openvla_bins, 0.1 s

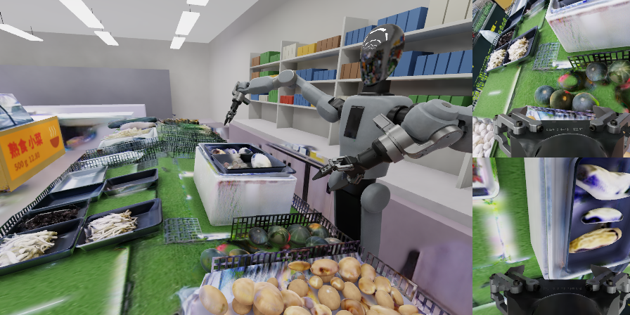R -67 -231 1568, -39 91 -16, 34 -2 -94, 102. L 250 81 661, -70 54 47, 70 39 60, 102. Camera 593, 0 -96 -29

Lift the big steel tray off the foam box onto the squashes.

128 128 128 128 128 128 255 111 122 149 112 148 135 255
